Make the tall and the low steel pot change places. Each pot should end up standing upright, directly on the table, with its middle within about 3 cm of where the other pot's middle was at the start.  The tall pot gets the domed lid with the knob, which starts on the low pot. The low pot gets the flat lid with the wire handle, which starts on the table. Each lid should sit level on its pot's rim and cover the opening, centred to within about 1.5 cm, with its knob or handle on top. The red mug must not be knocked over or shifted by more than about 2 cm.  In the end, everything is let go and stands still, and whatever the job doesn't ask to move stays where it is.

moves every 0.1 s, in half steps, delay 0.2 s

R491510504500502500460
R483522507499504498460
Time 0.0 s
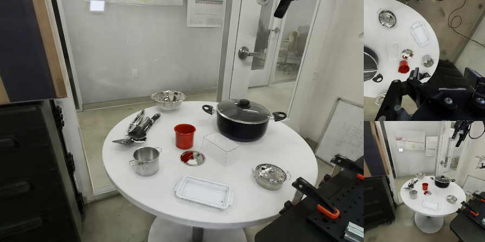C526 R543501378467594498431475432088e647438290

R460550517499510498460
R438576529498516496464
R412606538495526493474
R395626545494534492483
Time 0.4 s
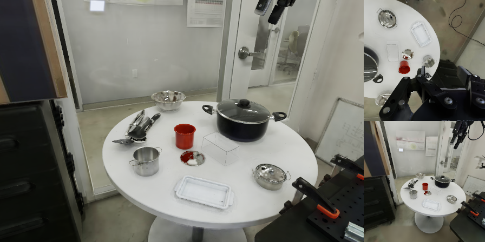C526 R542504379468595499430475433061e645436292

R385640552491540489493
R380646556491546489500
R380644561488550488500
R376640565488552488500
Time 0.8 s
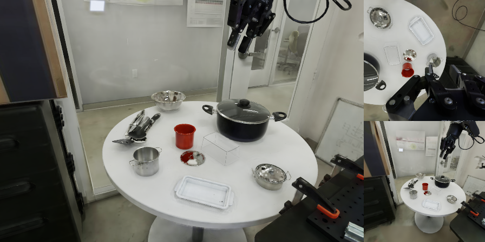C526 R529522383472596503419478446039e632430303

R374638567490554487500
R372640571489556485500
R369642570490558487500
R367644571490558487500
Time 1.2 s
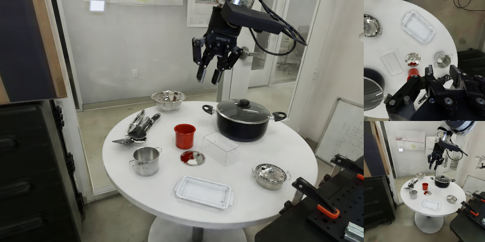C526 R514542390479598505407482470039e611427321

R367646571490558487500
R364646568491558489500
R364648568491556489500
R368648568493554488500
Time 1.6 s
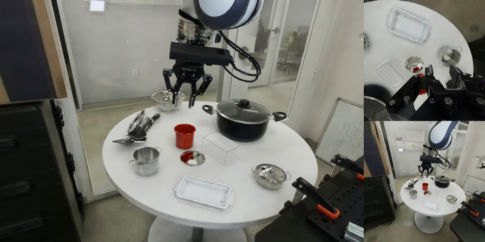C526 R499563397488599504401488498039e591435343

R373648570494548485500
R376644571495544485500
R385632567496538486500
R393620564499532487500
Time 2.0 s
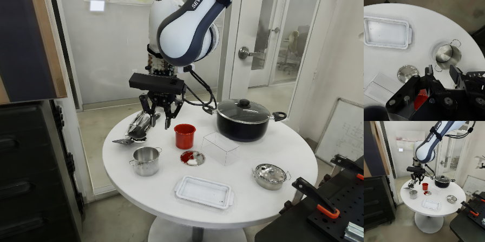C526 R480586405494600500404494527039e571454358

R406600556500524491500
R419582548501520493500
R436558539502514495500
R450538530501510497500
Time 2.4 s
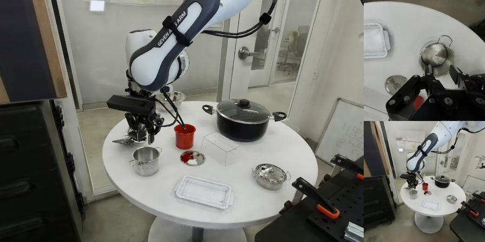C526 R469601410498600499408499538039e559472363

R464520522501506497500
R477506517
R486498513
R491496508
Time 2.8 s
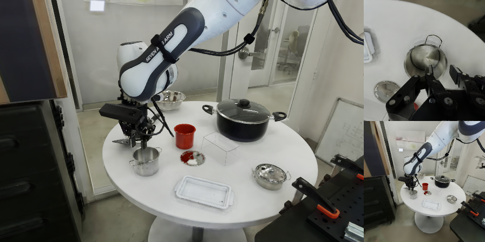C526 R462608414499600500409499542039e554483364

R493496505
R495498504
R495498504
hold
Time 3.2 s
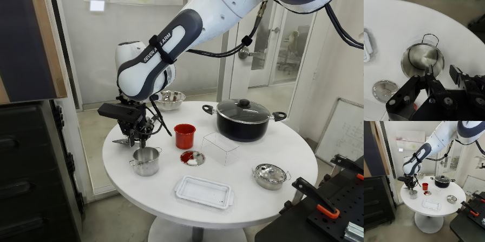C526 R462607415499600500409500542039e554484364

hold
hold
hold
hold
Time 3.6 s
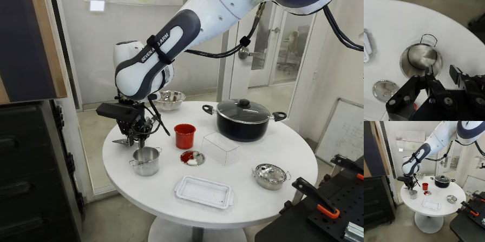C526 R461607415500600500410500543039e553485364

R497512499
R492526497
R490536498
R490540498
R491538500
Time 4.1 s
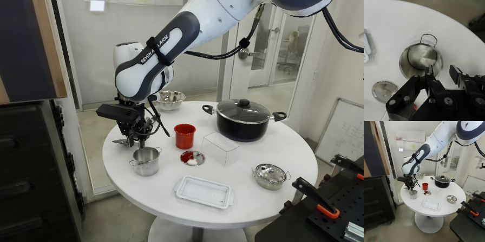C526 R461610415501600500410501543039e552487364

R492532501
R491524504
R492516506
R492516506
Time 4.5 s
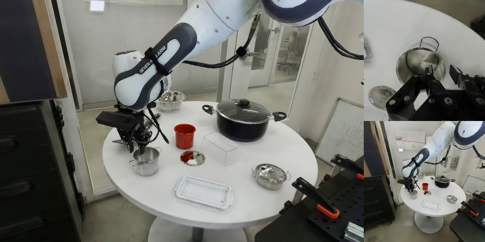C526 R461614414501600499410502543039e551491364

R493516505
R494518502
R494514502
R493510503
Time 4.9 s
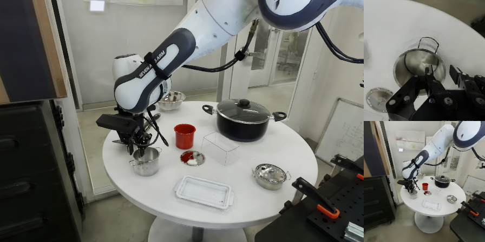C526 R460617414502600499410502543039e551493364

R493504505
R493502505
R495500504
R494500502
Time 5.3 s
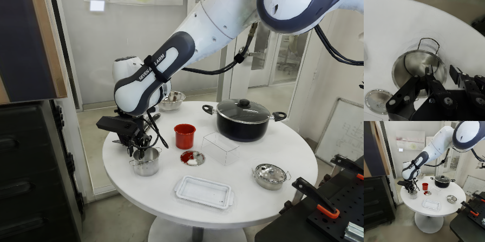C526 R460618414502600499410502543039e551495364

R494500502
R494500502
R495500504
R497502503
R497502503
R497502503
R496502502
R496500502
R496500502
R496500502502500504460
R497500503502500504460
R497500503502500504463
R497500503502500504472
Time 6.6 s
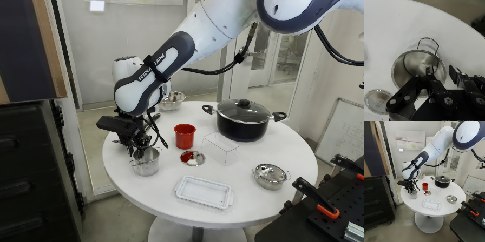C526 R460618414502600499410502543027e551495364

R496500502502500504482
R496500502502500504491
R498486501501500502495
R501470502501500502495
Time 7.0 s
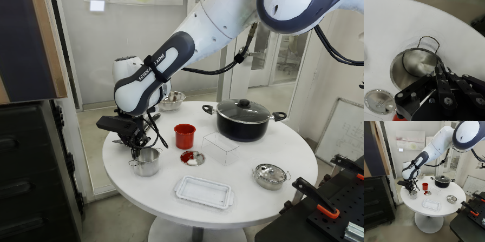C526 R460618414501600500410501543005e551495364

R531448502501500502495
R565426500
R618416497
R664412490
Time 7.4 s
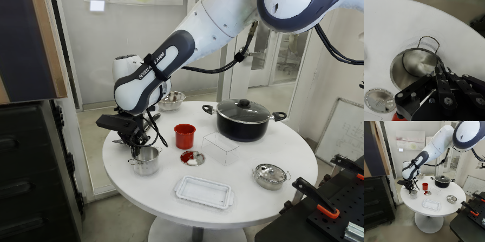C526 R461615416501600500410500544005e552490364

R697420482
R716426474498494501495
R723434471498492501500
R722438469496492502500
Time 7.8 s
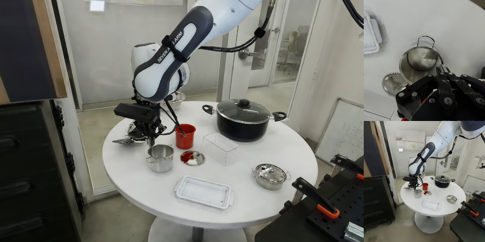C526 R477608419501600501411500546000e559475365

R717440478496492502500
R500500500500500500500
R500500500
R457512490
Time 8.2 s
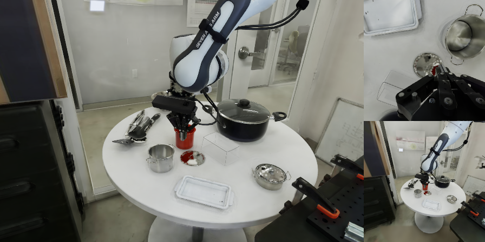C526 R506602421502600500412502547000e570459365

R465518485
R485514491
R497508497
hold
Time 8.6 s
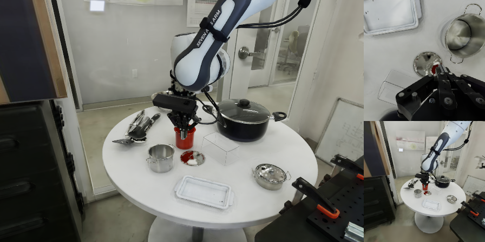C526 R503602420501600501412500547000e570459364

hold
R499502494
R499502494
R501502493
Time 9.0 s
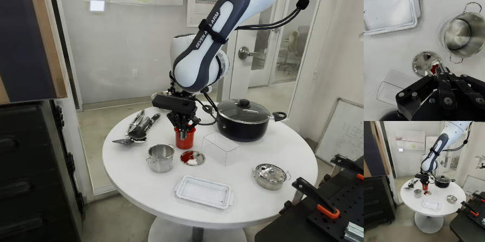C526 R503602421501600501412500547000e569460364

R487502495e494508502
R452508499e478526505
R404514500e459554507
R362522499498500501500e440582508
R340528493e431600506
R347532488e434604504
R382532490e450588506
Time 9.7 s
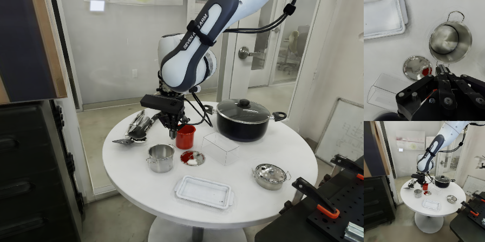C526 R488603421501600502412500547000e564466364

R429526498e469562509
R466516506
R488508507
R496500506
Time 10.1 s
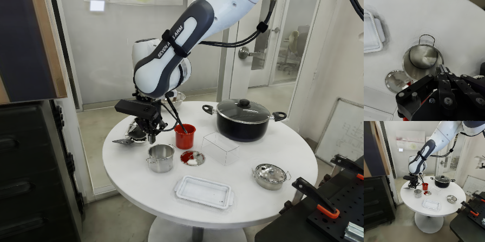C526 R474606419501600502411500547000e557475363

hold
hold
hold
hold
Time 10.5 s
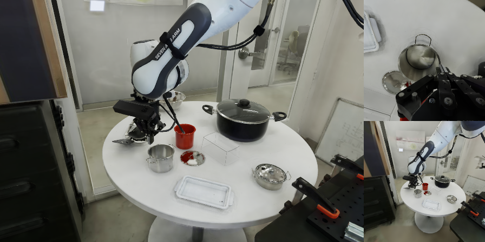C526 R473607420501600502412500547000e557477364

hold
hold
R498502496
hold
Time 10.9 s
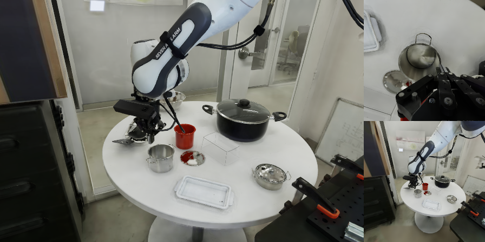C526 R473607420501600501412500547000e557477364

hold
hold
hold
hold
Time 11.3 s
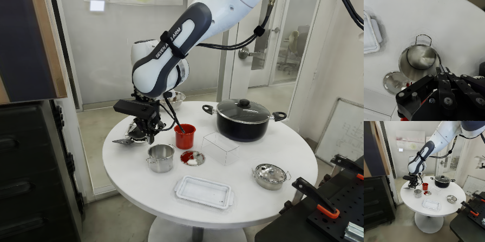C526 R473607420501600500412500547000e557477365

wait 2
R501498502500500500540
R501498502500500500540
R501498502500500500537
R500498500500500500528
R500512500500500500519
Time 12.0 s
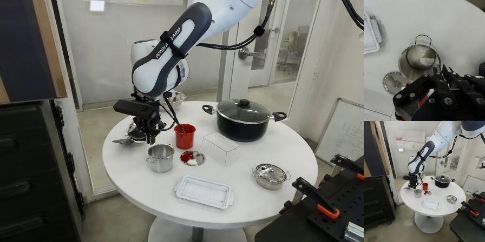C526 R473607420500600500412500547016e557478365

R499526498500498500510
R500538500
R498544501
R495542504
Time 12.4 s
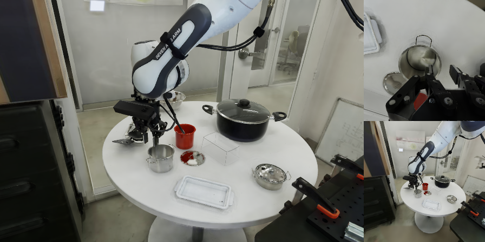C526 R474609419501600499412501547039e557479365

R492536508
R491528508
R491520508
R491518508
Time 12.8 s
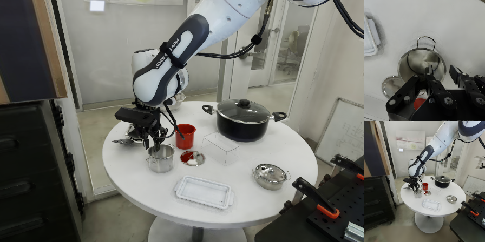C526 R474614419502600499412502548039e556482366

R492518508
R492520508
R492518508
R492512508
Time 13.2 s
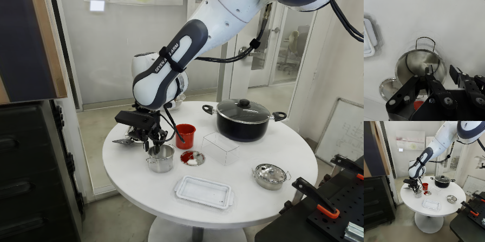C526 R474617419502600498412502548039e555484366

R492508508
R492504508
R492502508
R494502507
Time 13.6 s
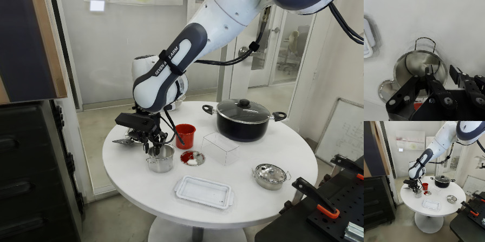C526 R474618419502600498412502548039e555485366

R494502507
R495504504
R497504503
R497504503
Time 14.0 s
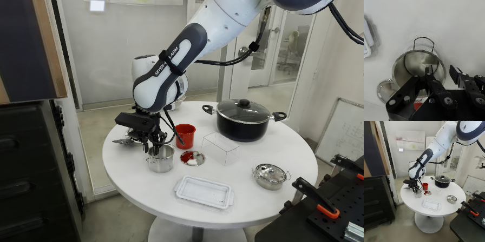C526 R473618419501600499412502547039e555485366

R497502503
R497502503
R497502503
R497502503
R497502503
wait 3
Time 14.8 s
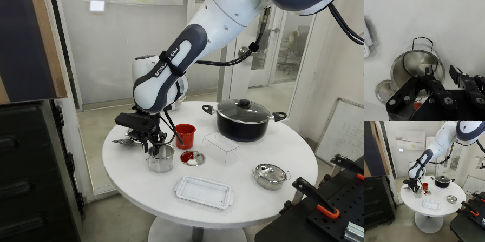C526 R473618419501600500412501547039e555486366

hold
hold
hold
R502498499500500500460
R502498499500500500460
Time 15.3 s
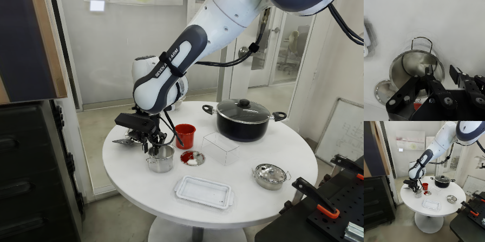C526 R473618420500600500412500547039e555486366

R502498499500500500463
R502498499500500500473
R504498498500500500482
R504498498500500500492
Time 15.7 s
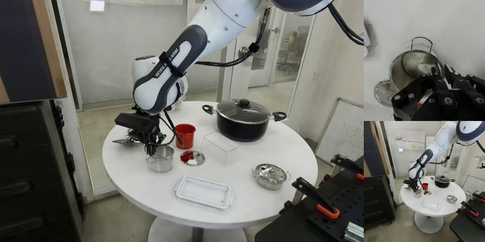C526 R473618420500600500412500547012e555486366

R504484498
R506468498
R529434496
R552404495
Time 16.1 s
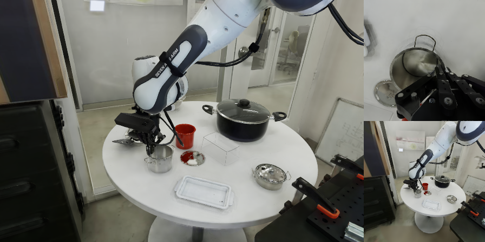C526 R472618420500600500412500547003e555485366

R605390491
R650388485
R688406477
R709422470
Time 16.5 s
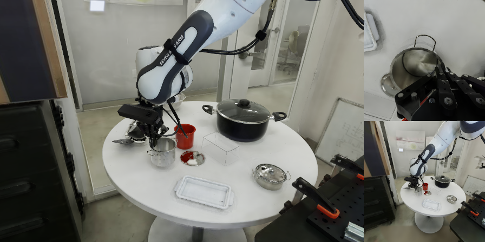C526 R477609421499600501412499547003e559476366

R717436472
R716442476
R710444492
R705442505
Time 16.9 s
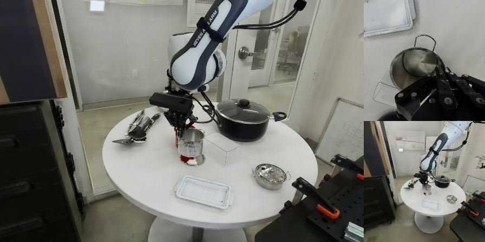C526 R507600422500600500412500547003e573457365

R697442522
R691444533
R677448541
R666452546
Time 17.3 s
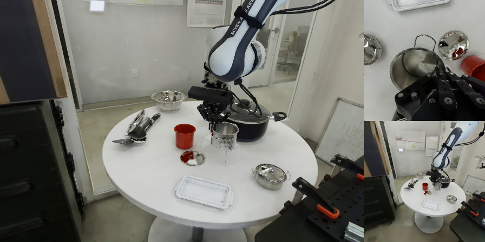C526 R533596426501600500412501547003e585448364

R640482542
R619512538
R587562525
R563602519
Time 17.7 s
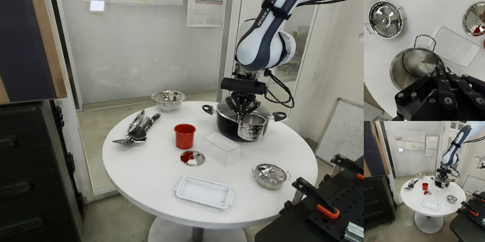C526 R558592435501600501412501547003e596443364

R535622511
R519626509
R506604513
R499580518
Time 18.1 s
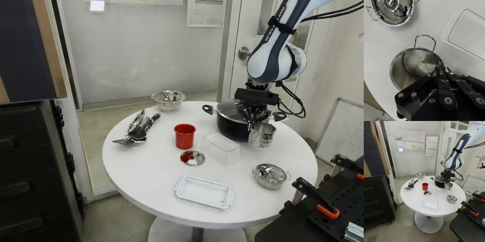C526 R569606436500600500411500546003e597449372

R498554520
R500536520
R501520517
R502510514
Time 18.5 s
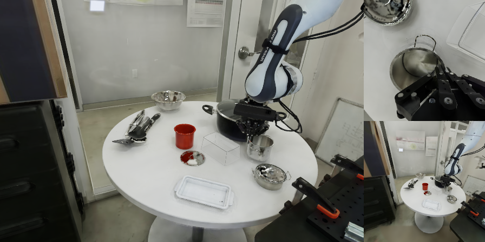C526 R569616436500600500411500546003e594456379

R502504514
R503500512
R502500510
R502502506
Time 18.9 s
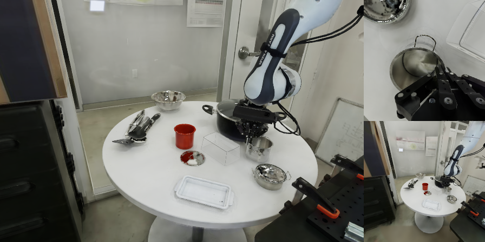C526 R569618437500600500411500546003e594458380

R502502506
R502502506
R502502506
R502502506
R502502506
R502502504
hold
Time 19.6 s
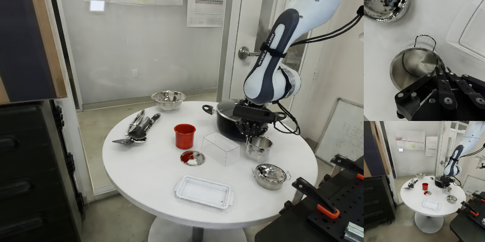C526 R569618437500600500412500547003e594458380

hold
hold
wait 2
R500498500499500498536
R500498500499500498536
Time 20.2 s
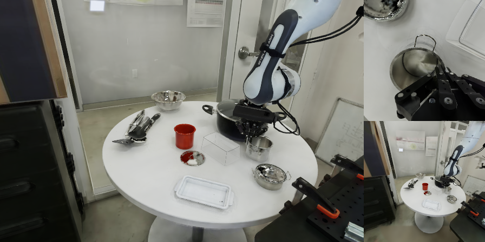C526 R569618438500600500412500547003e594459380

R500498500499500498534
R501498497499500498525
R500484496499500498516
R499472494497500499507
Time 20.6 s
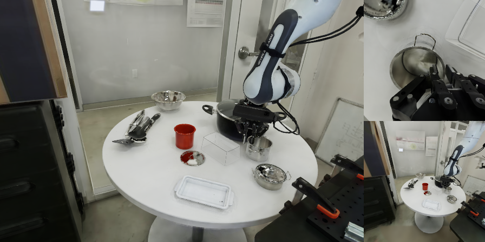C526 R569618439500600501412499547028e594459380

R503444477497498499500
R506418458497496499500
R516412410497482499500
R522414364497470499500
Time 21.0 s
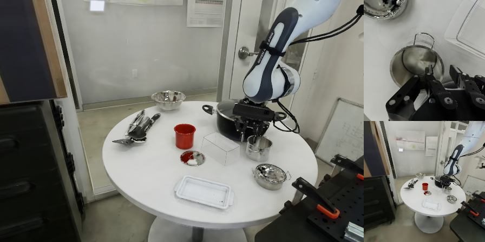C526 R569616439500600501412499547040e594457379

R528434329497456499500
R530452313500448500500
R530470323503450501500
R528480338503454501500
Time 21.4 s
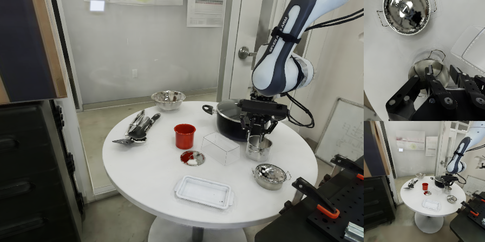C526 R571607425500600499406501534040e597448370

R523488368503466501500
R521494393503474501500
R518496425503484501500
R514498446503490503500
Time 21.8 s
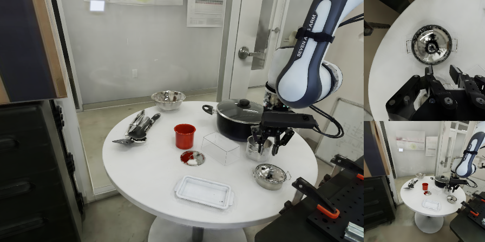C526 R575607403501600499401501513040e598442363

R508496468503494503500
R506492480
R503492488
R502492488
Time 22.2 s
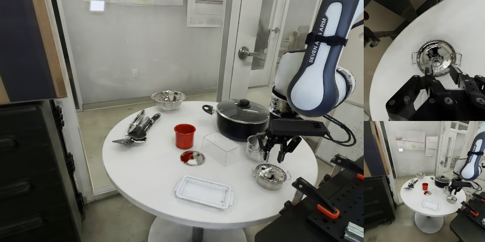C526 R576608396501600499400501509040e596442362

R502492488
R502492488
R503492488
R503492488
R502492490
R501492493
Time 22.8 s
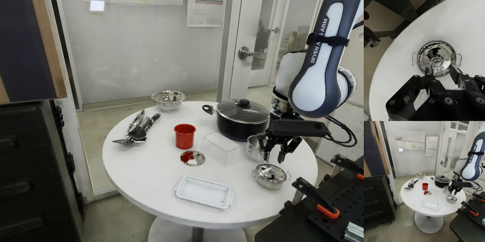C526 R576608395500600499400500508040e596442362

R499490494
R501490493
R501490493
R501490493
R501490493
R501490493
R499492494
R500494496
